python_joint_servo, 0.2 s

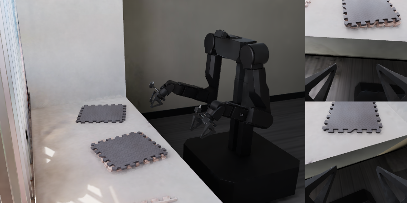R joints -6 -3 4 -104 10 -20 66, 556 -220 58, 67 -22 -71, -31 -95 0, 99. L joints -4 -12 9 114 13 0 -68, 502 300 72, 70 4 -72, 6 -100 0, 99. Torso joints 187. Base. Camera 1261 1646 801, -33 -88 -34, -93 36 0
right.servo_j([-0.097, -0.057, 0.065, -1.823, 0.182, -0.349, 1.158])
right.gripper.move(0.099)
left.servo_j([-0.062, -0.210, 0.160, 1.996, 0.232, -0.005, -1.186])
left.gripper.move(0.099)
torso.move(0.187)
base.move(0.000, 0.000, 0.000)

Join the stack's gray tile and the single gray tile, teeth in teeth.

base.move(0.010, 0.001, 0.000)
